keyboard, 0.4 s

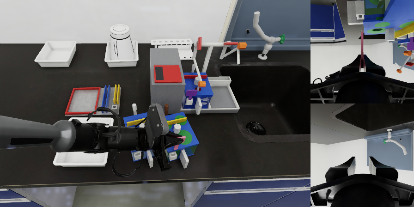R 436 309 183, 56 43 71, -79 1 61, 26. L 73 446 256, 89 38 23, -23 -3 97, 4. Camera 604, 2 75 66, 100 -3 0

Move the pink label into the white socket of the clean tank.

R> x1 L> r1 x4
